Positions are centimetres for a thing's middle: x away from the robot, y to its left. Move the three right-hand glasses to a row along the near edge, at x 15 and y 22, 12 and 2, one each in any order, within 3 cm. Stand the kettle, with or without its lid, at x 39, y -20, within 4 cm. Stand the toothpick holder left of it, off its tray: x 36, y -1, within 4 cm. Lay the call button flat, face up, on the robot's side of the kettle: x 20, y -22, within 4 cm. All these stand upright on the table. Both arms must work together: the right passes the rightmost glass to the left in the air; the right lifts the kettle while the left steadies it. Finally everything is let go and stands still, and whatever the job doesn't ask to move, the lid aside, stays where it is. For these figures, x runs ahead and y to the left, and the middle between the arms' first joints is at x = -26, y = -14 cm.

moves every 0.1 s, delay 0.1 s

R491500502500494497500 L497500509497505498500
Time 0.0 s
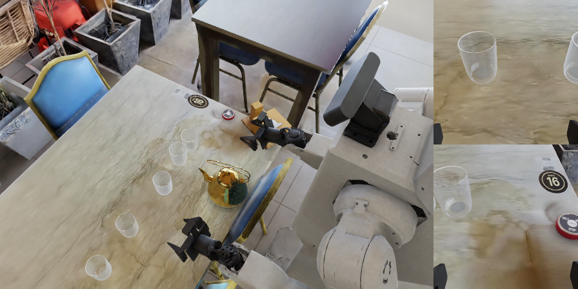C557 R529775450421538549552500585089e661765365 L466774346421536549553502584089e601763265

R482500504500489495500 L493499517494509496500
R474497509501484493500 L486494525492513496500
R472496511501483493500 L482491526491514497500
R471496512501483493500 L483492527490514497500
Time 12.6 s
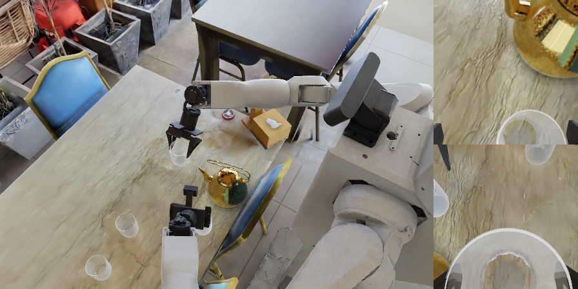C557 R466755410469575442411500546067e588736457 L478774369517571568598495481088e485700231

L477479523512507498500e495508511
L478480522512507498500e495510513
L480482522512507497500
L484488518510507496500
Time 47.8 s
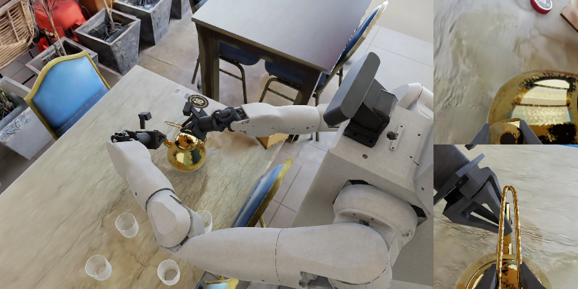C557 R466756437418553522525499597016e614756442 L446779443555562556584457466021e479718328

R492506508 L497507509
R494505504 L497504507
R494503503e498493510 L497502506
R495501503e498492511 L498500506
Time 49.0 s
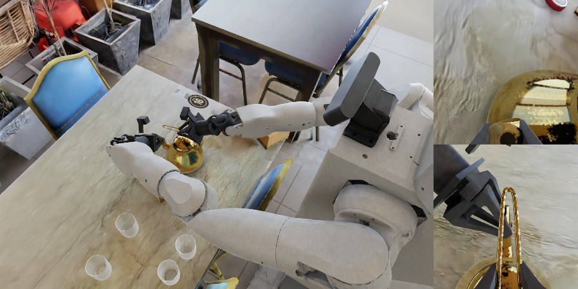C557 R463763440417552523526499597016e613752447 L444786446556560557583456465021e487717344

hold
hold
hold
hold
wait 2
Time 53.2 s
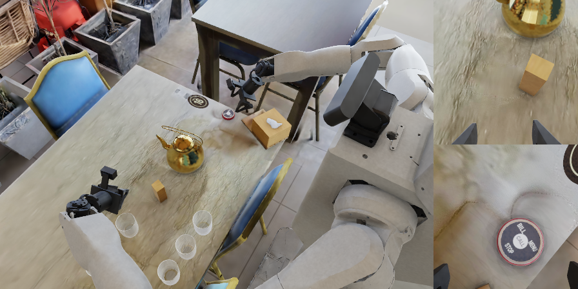C557 R519787495445583491481499598085e650709478 L421758375530568567593496463039e475709256

R507511513500498498500 L504504484500501500500
R506509510 L501503486
R501508505500499499500 L501504488501500499500
R497508502 L504506490
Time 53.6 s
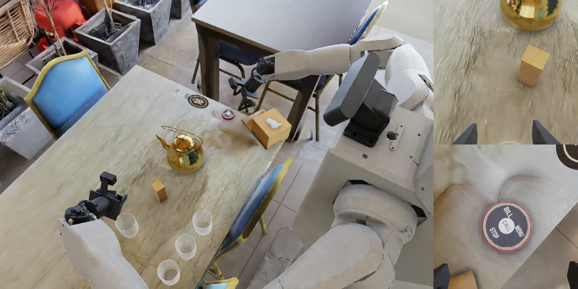C557 R522791500448585491480498598085e649709478 L420756370529567568592499462039e476708252

R495508499 L505507491500500499500
R495507499 L505506493
R497507500 L504505493
R497507501 L504505493
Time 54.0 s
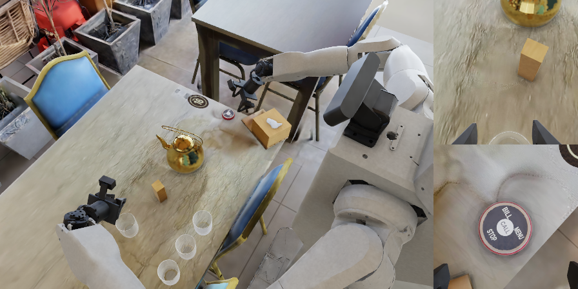C557 R521794500448585490479499598085e648711478 L420756367527568568593501462039e477707250

R497506500500499500500 L504506494500500498500
R497504499 L505506496
R498501499 L506507498
R498499500 L506507500
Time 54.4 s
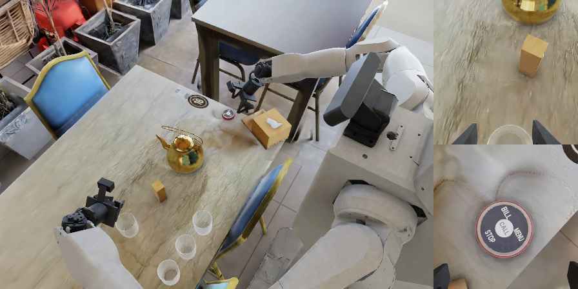C557 R520796500449585490479499598085e647712478 L419756366527568568593501462039e477707248

L506507500
L506507500
L505506500
L503504500
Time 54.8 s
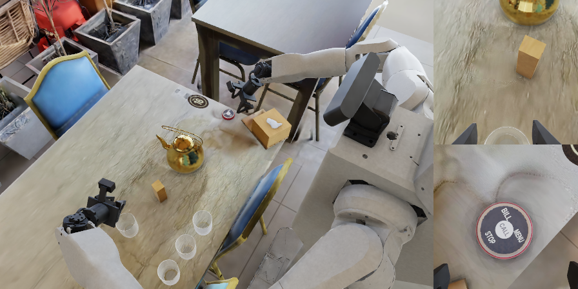C557 R520796500448585490478499598085e647712478 L421757366528567568592500462039e477707248

hold
hold
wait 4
R494509498
R488518497
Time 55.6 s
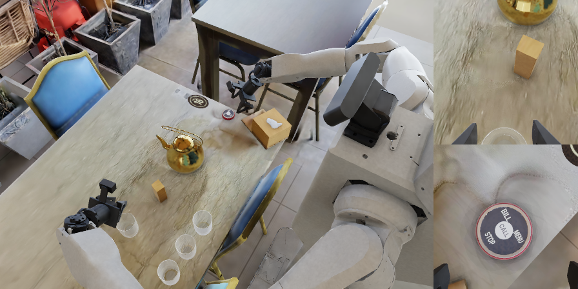C557 R520796500448585490479498598085e645713477 L421757366529567568592499462039e477707248

R489516495
R490514492
R491513495
R491512498
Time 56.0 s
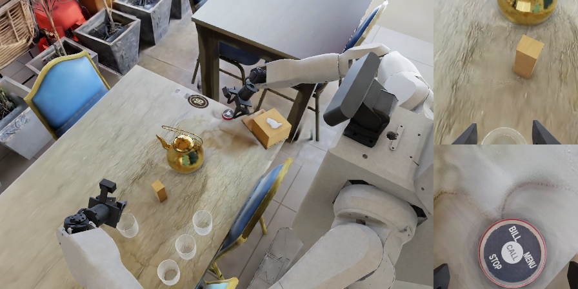C557 R515803497448585488478500597085e641717476 L421757366529567568592499462039e477707248

R493511499
R494509498
R494507497
R495507497
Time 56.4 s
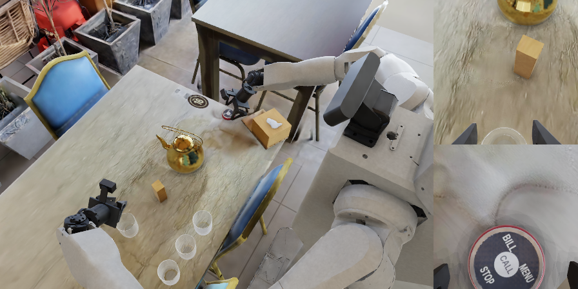C557 R513806497449585489478500598085e638720475 L421757366529567568592499462039e477707248

R496507499
R498504500
R498503499
R497504499
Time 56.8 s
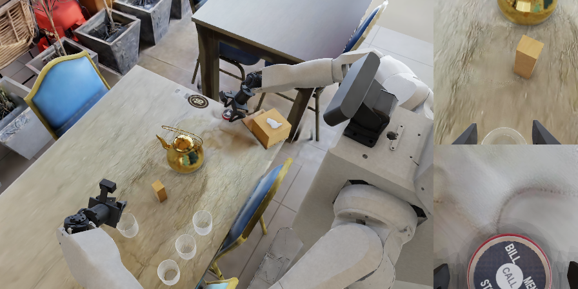C557 R512808497449585489478500598085e637721475 L421757366529567568592499462039e477707248

R498504500500500500460
R499502499500500500460
R500500500500500500462
R500500500500500499475
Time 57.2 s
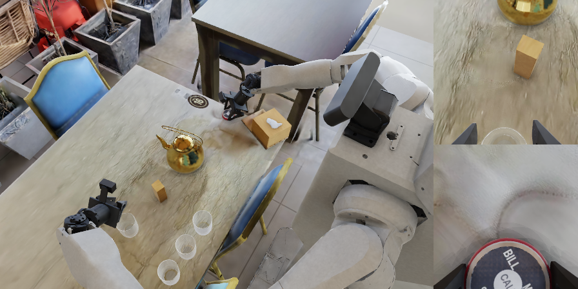C557 R511809497448585489478500598059e636722474 L421757366529567568592499462039e477707248

R501500500500500499475
R500500501500500500475
hold
hold
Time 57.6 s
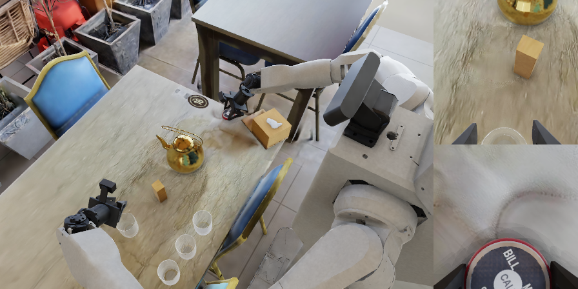C557 R511809497449585489478499598059e636722475 L421757366529567568592499462039e477707248

hold
hold
R500487496
R500473493
R497472479
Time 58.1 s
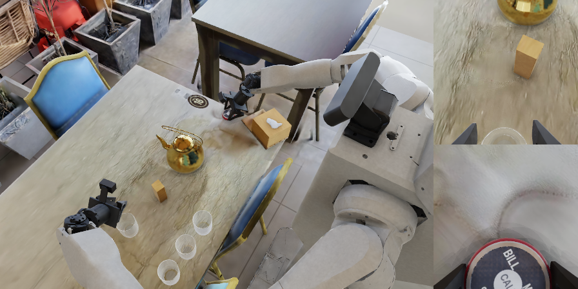C557 R511806494449585488477500597059e637721475 L421757366529567568592499462039e477707248

R498475478
R499488469
R500499462
R501504461
